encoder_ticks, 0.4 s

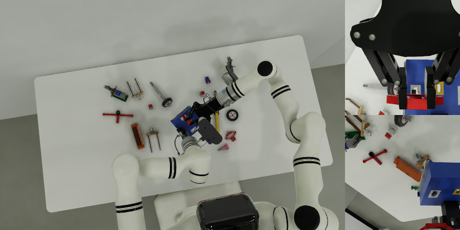R joints 70 90 -116 -28 124 91 52, 371 -15 252, -21 81 -54, -79 -47 -40, 17. L joints -93 -94 148 100 -62 -85 -47, 340 15 194, 44 0 -90, -81 -43 -40, 22. Camera 222 81 1385, 16 -3 -99, -25 -97 -1
2839,3072,723,1733,3462,3087,2635,17,987,984,3731,3183,1339,1082,1517,22

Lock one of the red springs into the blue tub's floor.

2779,3032,713,1563,3447,2996,2740,0,1006,999,3739,3218,1364,1098,1516,0
